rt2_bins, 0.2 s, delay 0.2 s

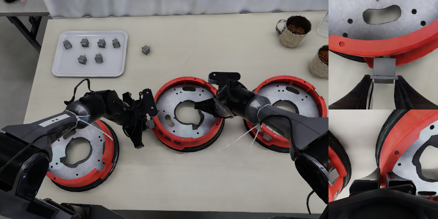R 330 -100 63, 25 -2 -97, 3 100 -1, 8. L 275 129 64, 12 -31 -94, -95 -31 -1, 24. Camera 0 1 853, 38 8 -92, 6 -100 -7

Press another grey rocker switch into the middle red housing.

0 128 128 128 128 128 128 255 130 129 130 128 128 128 210
